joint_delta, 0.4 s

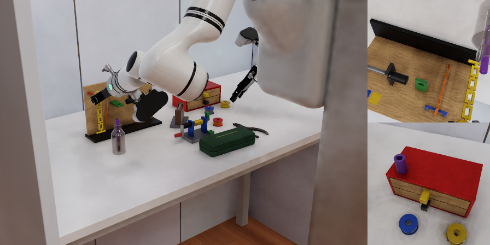R joints 20 95 -116 -84 -143 -50 190, 428 -218 49, 50 18 -85, 35 -94 0, 43. L joints 5 -99 112 96 177 18 -60, 457 278 149, 88 -12 -45, -4 94 -34, 25. Camera -631 852 578, 72 -57 -39, -62 -78 0

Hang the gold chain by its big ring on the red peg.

R500500500500500500500499 L490500498489497498499475
